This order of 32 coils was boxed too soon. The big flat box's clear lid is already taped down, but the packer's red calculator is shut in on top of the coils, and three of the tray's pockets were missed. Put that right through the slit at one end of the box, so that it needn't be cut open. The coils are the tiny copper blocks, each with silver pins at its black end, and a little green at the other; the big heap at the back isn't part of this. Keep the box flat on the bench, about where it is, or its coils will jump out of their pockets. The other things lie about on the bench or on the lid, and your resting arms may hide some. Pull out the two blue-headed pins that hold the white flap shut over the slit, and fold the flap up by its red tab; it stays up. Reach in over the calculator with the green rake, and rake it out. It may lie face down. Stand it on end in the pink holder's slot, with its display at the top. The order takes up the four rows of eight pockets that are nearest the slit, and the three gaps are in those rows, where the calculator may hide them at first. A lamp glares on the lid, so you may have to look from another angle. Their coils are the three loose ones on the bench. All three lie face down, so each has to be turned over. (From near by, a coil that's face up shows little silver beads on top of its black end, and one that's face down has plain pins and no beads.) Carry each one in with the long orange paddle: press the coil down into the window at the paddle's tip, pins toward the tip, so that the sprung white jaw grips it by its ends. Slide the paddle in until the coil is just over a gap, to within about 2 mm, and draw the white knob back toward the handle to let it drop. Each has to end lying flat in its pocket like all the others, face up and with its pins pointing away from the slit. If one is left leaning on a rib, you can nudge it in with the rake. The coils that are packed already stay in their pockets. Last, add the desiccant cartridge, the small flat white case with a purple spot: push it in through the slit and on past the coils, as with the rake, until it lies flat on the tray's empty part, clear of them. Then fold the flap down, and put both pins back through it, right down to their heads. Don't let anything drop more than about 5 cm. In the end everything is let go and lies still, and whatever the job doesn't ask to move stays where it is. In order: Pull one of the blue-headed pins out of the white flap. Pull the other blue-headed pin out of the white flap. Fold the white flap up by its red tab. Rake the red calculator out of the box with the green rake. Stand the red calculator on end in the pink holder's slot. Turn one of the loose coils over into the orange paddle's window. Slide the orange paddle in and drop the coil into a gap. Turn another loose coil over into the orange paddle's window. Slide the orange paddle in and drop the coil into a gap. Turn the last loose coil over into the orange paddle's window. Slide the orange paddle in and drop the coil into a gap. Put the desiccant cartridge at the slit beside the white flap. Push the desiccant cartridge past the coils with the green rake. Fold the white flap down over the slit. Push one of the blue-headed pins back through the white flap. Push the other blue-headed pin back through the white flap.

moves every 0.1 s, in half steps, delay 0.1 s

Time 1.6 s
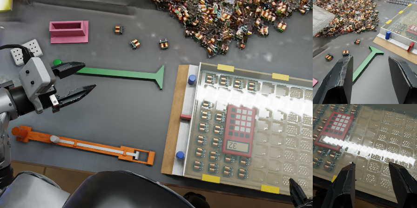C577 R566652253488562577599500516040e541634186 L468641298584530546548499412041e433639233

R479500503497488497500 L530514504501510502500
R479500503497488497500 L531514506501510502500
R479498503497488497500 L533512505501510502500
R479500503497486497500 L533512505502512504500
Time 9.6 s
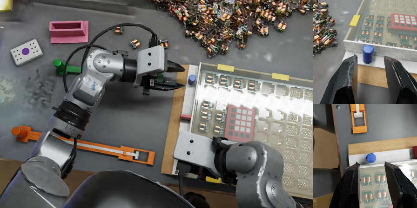C577 R512659262448585512526502597030e559625222 L514663304593537500500498400031e451644261

R495516504 L510512502
R495516504 L510510502
R496512502 L507508501
R496510502 L504508500
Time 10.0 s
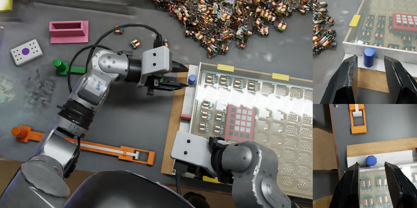C577 R511661263448585512526502597030e558626222 L516664304593538500501498400031e452644262

R496510502 L504508500
R497510503 L507508501
R496512502 L509506500
R495512502 L507508501
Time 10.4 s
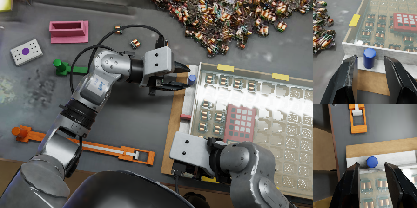C577 R511663263449585512526502597030e557627221 L517665304593538500501498400031e453644262

R495512502 L506508499
R495510504 L506508499
R496510502 L506506499
R495510502 L507506501
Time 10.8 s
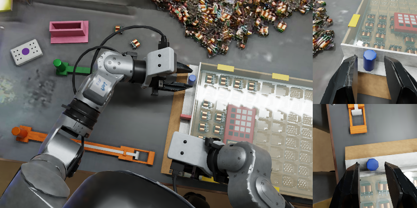C577 R510665263449585512526502597030e557628221 L518666304593538500501498400031e454644262

R495510502 L507508501
R495510502 L508508499
R496508502502500499477 L504506498501500502477
R498504501500500500477 L502504499501500502477
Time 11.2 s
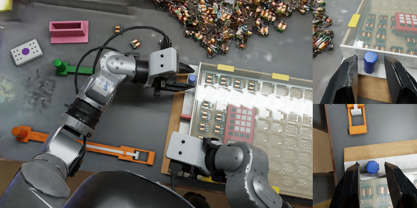C577 R509666263449585512526502597024e556628221 L519666304593538500501498400025e455644262

R500502500500500500489 L500504500501500502489
R498502501500500500493 L500504500501500502493
R498502501500500500493 L500504500501500502493
R500502500500500500493 L500504500501500502493
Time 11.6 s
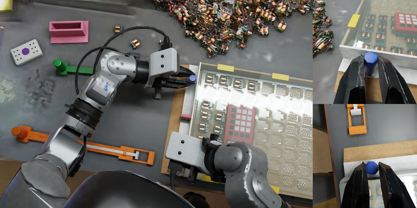C577 R509666263449585512526502597015e556628221 L519666304593538500501498400015e455644262

hold
hold
hold
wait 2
R500490500 L500490500
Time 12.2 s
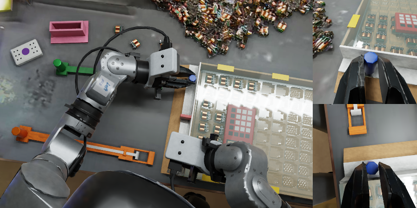C577 R509666263449585512525501597015e556628221 L519666304593538500501499400015e455644262

R500478500 L500478500
R500476500 L502476499
R498470501 L500472500
R498466501 L498468501
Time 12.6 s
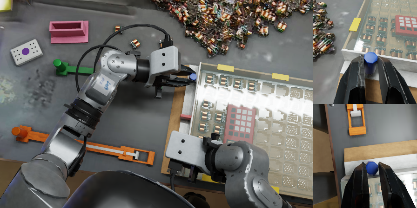C577 R509664263449585512526502596015e556628222 L519664305592539501502498400015e455644262

R499464503 L498464501
R496464502 L491468500501502502490
R496462500 L483474497501502506490
R496460500 L478478495501502508490
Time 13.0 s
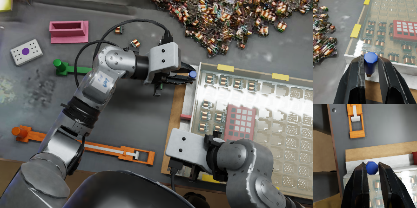C577 R509659264450585513527501596015e557626225 L518660305591541500501499400015e454643263

R495460498 L480480494501500508490
R496472500 L484490494501500506490
R500480500500498500490 L480496494501500511490
R504482500501498497490 L471504494500500515490
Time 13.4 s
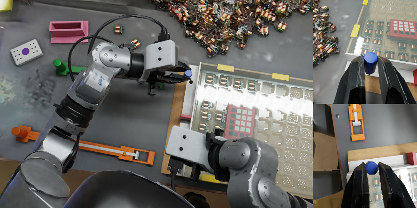C577 R509654264450585513527501596015e558624228 L516657304590545500500500400015e451642264

R509478500499498494490 L465506490500502520490
R511478499499498494490 L466508487500502520490
R509482500499498494490 L469506490501500517490
R517490499499498489490 L469506490501500517490
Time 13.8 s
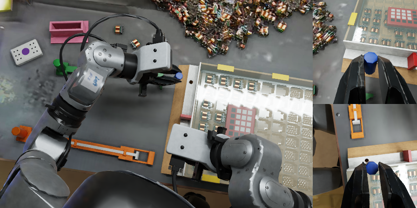C577 R511651264452587512526501597015e558621230 L510658302584554500500500400015e448641264

R524496500500496485490 L467506491501500517490
R530502498496496482490 L465508490500500520490
R530502499496494482490 L462508489500500520490
R527502501497496484490e514464507 L467506491502500519490
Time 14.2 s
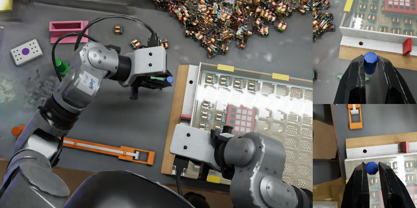C577 R515651264460591511524499597015e560617232 L505658301578562499499500400015e444640265

R527502501497496484490e514462507 L467506491501500517490
R528502498495496485490 L465506492502500519490
R530502499496496482490 L461508491500500520490
R531502501496496482490 L461508491501500522490
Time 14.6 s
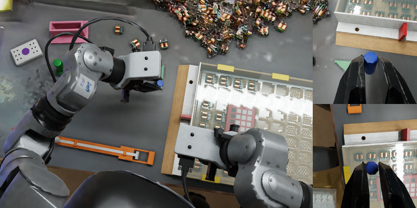C577 R520651264469595508521499598015e562611233 L500659299571570499498501400015e441638265

R528502503497496484490 L466508493499500518490
R529502502497498484490 L466506493501500517490
R533500505499498483490 L464508492502498519490
R536498506500498480490 L461508491503498521490e470472507
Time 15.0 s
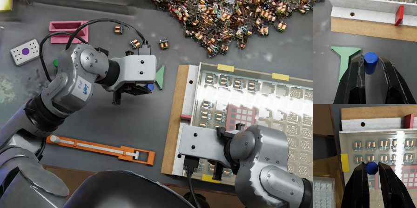C577 R524652263478598504518500598015e563607233 L495660297563578498496501400015e438635266

R536500506500498480490 L461506491501498522490e469470510
R529500506501498482490 L467506491499500516490
R532500507501498482490 L471506489499500516490
R535498508501498482490 L465506492501500517490
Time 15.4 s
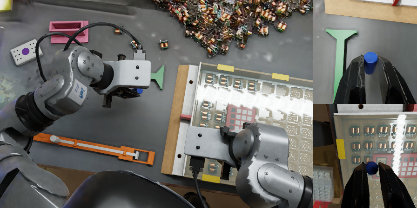C577 R529653263489599503516499599015e564604234 L489661296553585499495502400015e433631268

R536498508500498480490 L461506491500498520490
R536498506500498480490e499466507 L462506493502498519490
R532498507501498482490e499468507 L465504496502498519490
R531500501497498484490 L464506494502498519490e483472506
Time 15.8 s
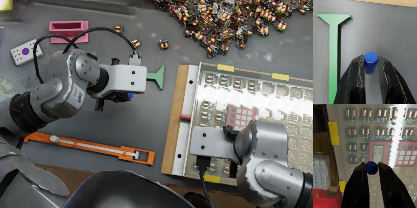C577 R535653264500600502513498599015e564600235 L484662294544590498494501400015e431628268

R531502501497498484490 L463506495502498519490
R536500506498498481490 L464504492502498519490
R536498508500498480490 L464504492502500519490
R533498509501498482490 L465504496501498517490
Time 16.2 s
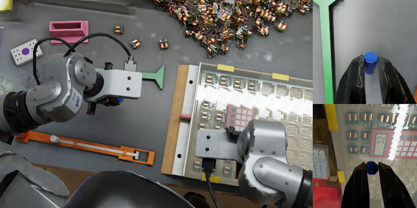C577 R540654263510600499510500599015e563596236 L478663292534594498493501400015e428623269

R532498507501498482490 L466504498501498517490
R535496508500498480490 L463504497502498519490
R535496508502498479490 L461504496503498521490
R535498508500498480490 L462502498505498520490
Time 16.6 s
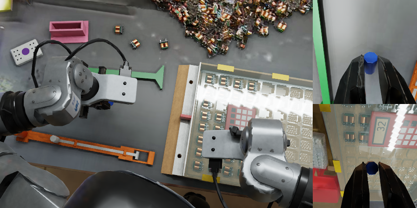C577 R545654263520598498508500600015e563594237 L472664290523597498493500400015e427620270

R530498508501498482490 L467502500506498517490
R533496509501498482490 L465502501506498517490
R533496509501496482490 L464502499504500518490
R535496510502496479490 L462502500505500520490
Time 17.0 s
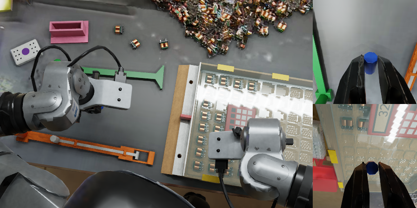C577 R550655263530595497506501600015e562593238 L467665288513599499492500400015e426617270

R535496510502496479490 L462502498505500520490
R531496510501498482490 L467502500504498518490
R526498510502500486490 L467502500504498518490
R518502510501500488490 L464502499505498520490
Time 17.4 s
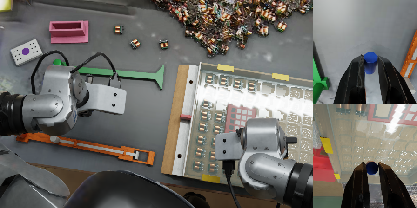C577 R555655264539592497504502600015e561592239 L462666287502600499490499400015e425614271

R516504510502498490490 L459504497505498522490
R515504509503500492490 L461504496505500520490
R515502509504500494490 L465504496504500518490
R510506507505500496490 L466502498504500518490
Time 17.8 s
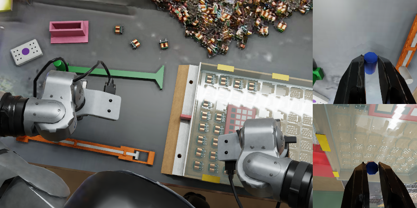C577 R557657263543590496503503600015e561593240 L456667285491600499490498401015e425612272

R506508508 L467502500504498518490
R506508508 L466502498504498518490
R506506508 L468502497503498516490
R506504508 L471502498505498515490
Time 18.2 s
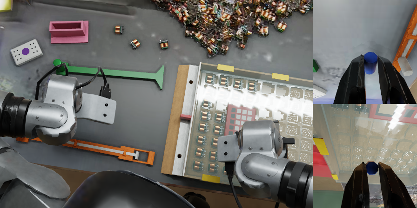C577 R557659263544590496503503600015e560594241 L451667284482598500489498401015e426611273

R504504509 L473502499504498514490
R504502509 L477500502506498513490
R504500509 L482504504505498511490
R506496508 L483506506506498508490
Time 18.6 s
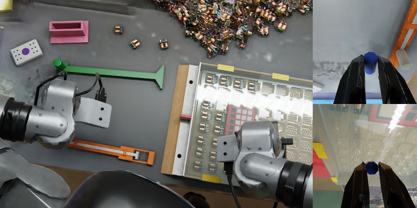C577 R557660263544590496503503600015e560595241 L448668283475597500489497401015e425612273

R506494508 L485508505506498508490
R505494506 L483508501503498507490
R505494506 L486508504505500506490
R505494506 L485506500503500507490
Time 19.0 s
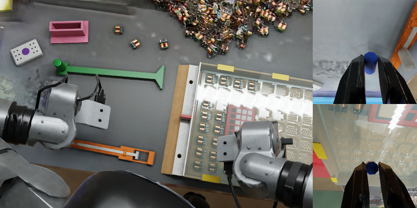C577 R557660264544590497503503600015e560596241 L446669283472596502489499401015e425614272

R506494508 L487506501502500505490
R506494508 L490506502
R506494508 L493510503
R505494506 L493510503
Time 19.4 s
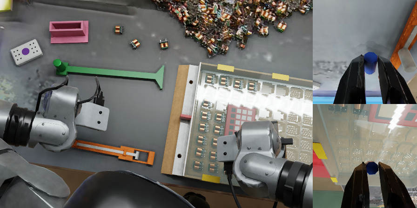C577 R557660264544590497503503600015e560596241 L446671282470595502488498401015e425614272

R505494506 L491510504
R506494508 L494510505
R506494508 L493512503
R506494508 L493510503e502498505
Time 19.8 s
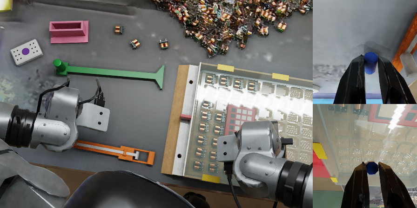C577 R557660264544590497503503600015e560596241 L445672282470595502488499401015e426616271

R505494506 L492506501e502494505
R505494506 L492502497
R506494508 L489500496
R506494508 L492498501
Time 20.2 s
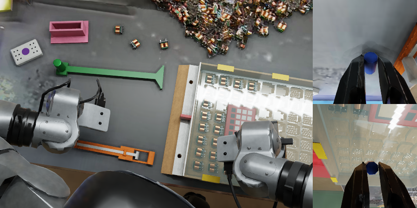C577 R557660264544590497503503600015e560596241 L445674282470595502488499401015e426616272

R506494508 L492498501
R505494506 L495498502
R505494506 L495498502
R505494506 L495498502
R506494508 L495500502
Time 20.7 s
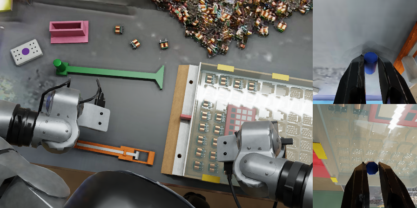C577 R557660264544590497503503600014e560596241 L445674282470595502488499401015e426616272

R506494508 L495498502
R505496506 L495498502
R505496506 L495498502
R505496506 L495498502
R504496505 L495498502
R502496505 L494498505
R502496505 L493500503
R504496505 L495500504
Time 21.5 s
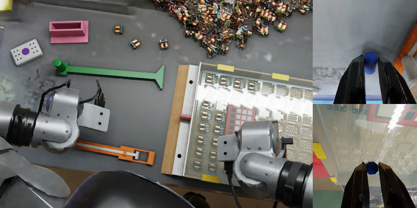C577 R557660264544590497503502600014e560596241 L445674282470595502488499401015e426616272

R502496505 L495498504
R502496505 L495498502
R502496505 L493498503
R502496505 L494498505
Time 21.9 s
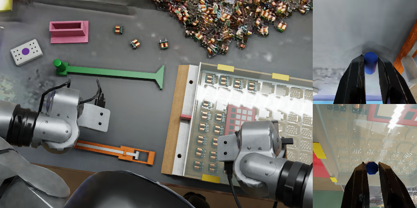C577 R557660264544590497503502600014e560596241 L445674282470595502488498401015e426616272

R502496505 L494498505
R502496505501500497516 L494498505503498501516
R502496505501500497516 L493498503503498501516
R502496505502500499512 L493498503501498502511
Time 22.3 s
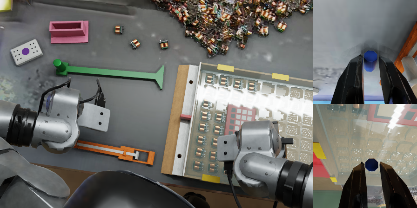C577 R558660264545589497503502600023e560596241 L445674282470595502488499401023e426616272

R502496505 L493498503
R502496505 L492500501
R502494505 L493498503
R502494505 L492498501
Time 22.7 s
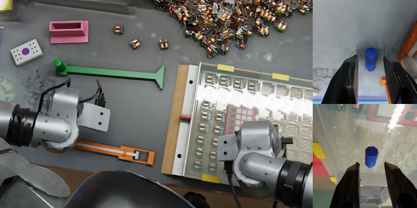C577 R558660264545589497503502600029e560595241 L446674282471596502488498401029e426616272

R502484505 L492486501
R501472506 L491476504
R500466504 L494466507
R496466502 L496466506
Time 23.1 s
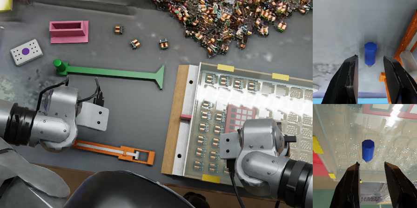C577 R558658265546589498503501600029e560594241 L445671282470595501488498401029e426614272

R497472499 L497470508
R486482504500502504494 L498474510505498496513
R476490509501504506494 L497478512503498492513
R467492515501504508500 L497480512501498488507
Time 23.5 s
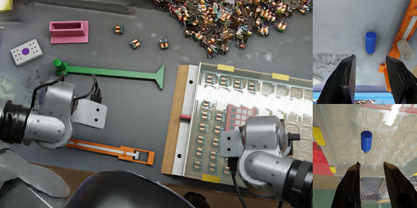C577 R557654265545589498503501600026e560591241 L444667283471596501488498401038e424611272

R467490515501504508500 L500478520502498486500
R468490517501504508500 L504474524503500483500
R472490515501504506500 L504474524504500485500
R472492515501506506500 L503476527507500486500e487470486
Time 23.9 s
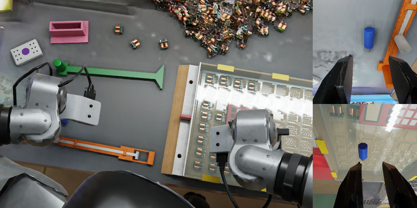C577 R551653267540591497503501600024e558591243 L444664283478598498489496401042e420608267

R472494515503506507500 L501478530508498488500e490472487
R468496517504506509500 L498482525503498488500
R468498517502504510500e481492517 L501484526502498486500
R467500515500504509500e480492518 L499482527505498487500
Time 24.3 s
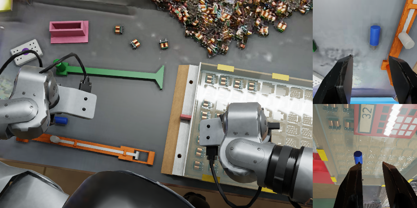C577 R546653270537593498505500600024e556592246 L444662285486599499489497401042e418605263

R468498512500506509500 L497480528505498487500
R469498514501506508500 L494482525504498489500e491486484
R470498516503506507500 L494484525502500490500e493484490
R467500515501504508500 L496484524501500488500
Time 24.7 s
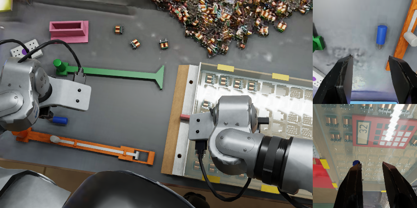C577 R541653271533594497507501600024e553592249 L444660288493600498490498401042e416605260

R467500515502506510500 L497484528503498488500
R467500515502506510500 L492486526501496488500
R467500515502506510500 L491488524501498488500
R465500516501504508500 L489488520501498488500e497488493
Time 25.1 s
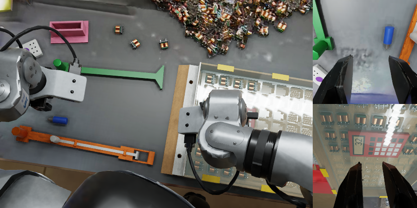C577 R536654274529596497509500600024e550594251 L444658292502600499489499401042e415605258

R467500515500506509500 L489488520500498491500e496482495
R469502514500506509500 L493488523502498490500
R469502514501506511500 L495488527503496488500
R466504513501504511500 L492490526501496488500
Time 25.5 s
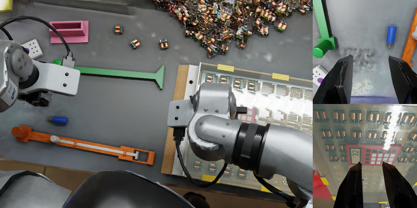C577 R530655276525597497511500599024e546595253 L443657294508600498489498401042e415604257

R465504516501504511500 L492490526501498488500
R465504516501504508500 L491490524501498488500e502486504
R467504515501504508500 L490490522500498487500e500484504
R469504514501506508500 L491488524501498488500
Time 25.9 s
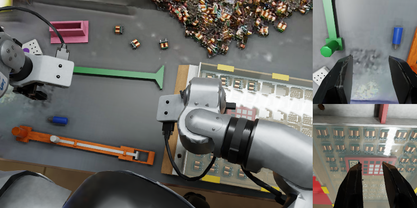C577 R525656278520598497512501599024e543598255 L443657296516599497489498401042e415604257

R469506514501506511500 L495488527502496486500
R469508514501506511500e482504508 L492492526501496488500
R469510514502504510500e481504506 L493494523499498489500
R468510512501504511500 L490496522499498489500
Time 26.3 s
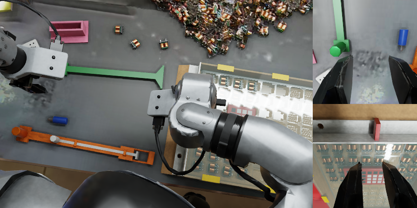C577 R520658280516599497514501599024e540600256 L443656300524597497489499401042e415603258

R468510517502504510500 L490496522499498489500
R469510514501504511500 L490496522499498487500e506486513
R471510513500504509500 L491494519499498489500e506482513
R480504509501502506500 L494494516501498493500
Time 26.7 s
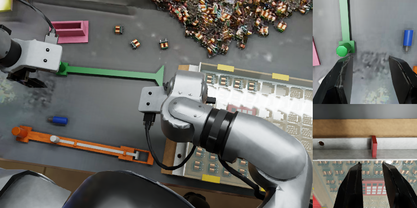C577 R515661282511599497516501599024e537602257 L442656303530595495489499401042e416603260

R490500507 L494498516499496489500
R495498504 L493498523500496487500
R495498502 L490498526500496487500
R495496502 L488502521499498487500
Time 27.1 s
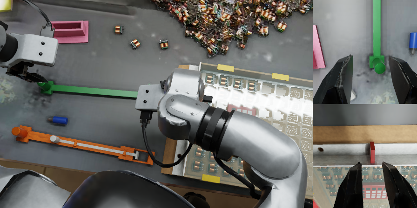C577 R513662283510599497517501599024e536602257 L442657306538593496489500401042e417603262

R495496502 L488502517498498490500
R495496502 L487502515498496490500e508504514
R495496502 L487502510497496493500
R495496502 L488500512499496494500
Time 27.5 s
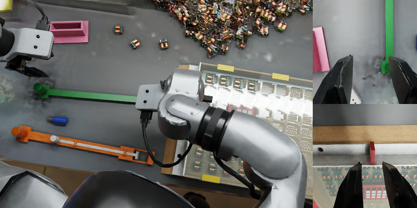C577 R513662283510599497517501599024e536602257 L442658308544590494489499401042e418606265

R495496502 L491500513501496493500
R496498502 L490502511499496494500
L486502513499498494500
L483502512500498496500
